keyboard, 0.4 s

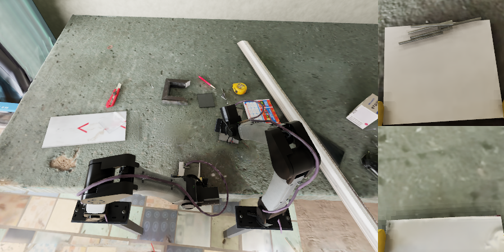R 215 816 508, 15 81 57, 97 -1 -24, 90. L 17 821 260, 3 77 63, 100 3 -8, 90. Camera 835, 2 84 53, 100 -2 0

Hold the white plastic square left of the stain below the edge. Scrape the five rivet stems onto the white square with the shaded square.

R> f10 x14 L> w1 k1 x15
